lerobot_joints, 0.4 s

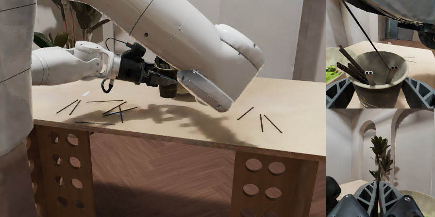R joints -79 -37 57 -84 58 -29 28, 525 -183 208, 73 66 17, 67 -74 1, 3. L joints 67 -96 -61 -65 3 9 -34, 511 -198 104, 45 -86 -25, -89 -46 0, 63. Camera -513 -510 450, 88 29 -38, 31 -95 0
{"right_j1.pos": -79.5, "right_j2.pos": -37.0, "right_j3.pos": 56.9, "right_j4.pos": -83.9, "right_j5.pos": 58.4, "right_j6.pos": -29.1, "right_j7.pos": 27.9, "right_grip.pos": 4, "left_j1.pos": 67.5, "left_j2.pos": -96.4, "left_j3.pos": -61.3, "left_j4.pos": -64.6, "left_j5.pos": 2.6, "left_j6.pos": 9.0, "left_j7.pos": -34.4, "left_grip.pos": 74}

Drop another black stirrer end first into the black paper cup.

{"right_j1.pos": -79.4, "right_j2.pos": -36.9, "right_j3.pos": 56.8, "right_j4.pos": -83.9, "right_j5.pos": 58.6, "right_j6.pos": -29.0, "right_j7.pos": 28.4, "right_grip.pos": 19, "left_j1.pos": 67.5, "left_j2.pos": -96.4, "left_j3.pos": -61.3, "left_j4.pos": -64.6, "left_j5.pos": 2.6, "left_j6.pos": 9.0, "left_j7.pos": -34.4, "left_grip.pos": 62}
